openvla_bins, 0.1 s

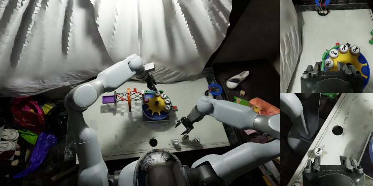R 256 253 1095, -36 62 69, -55 -74 38, 53. L 109 -39 1110, 49 37 79, 7 88 -46, 45. Camera 1230, 0 -46 -89

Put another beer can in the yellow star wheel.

129 133 130 127 128 129 133 128 128 128 128 128 128 112
